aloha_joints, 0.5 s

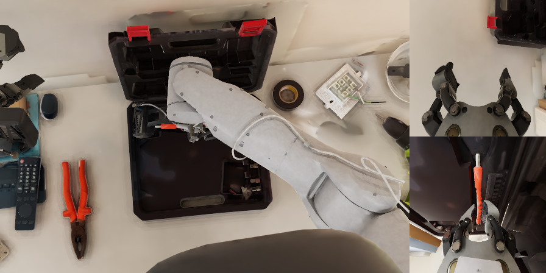R joints 154 92 -159 -50 -47 -33 82, 462 11 44, 3 0 -100, 99 -12 3, 14. L joints 0 -7 6 -104 89 1 25, 505 256 376, 67 -72 -18, -26 0 -97, 96. Camera 189 20 1020, 24 -3 -97, -11 -99 0
[-0.003, -0.126, 0.109, -1.816, 1.548, 0.025, 0.441, 0.79, 2.696, 1.614, -2.774, -0.870, -0.829, -0.583, 1.433, 0.11]

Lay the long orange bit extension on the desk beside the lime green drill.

[-0.003, -0.126, 0.109, -1.816, 1.548, 0.025, 0.441, 0.79, 2.747, 1.571, -2.786, -0.978, -0.712, -0.535, 1.531, 0.00]
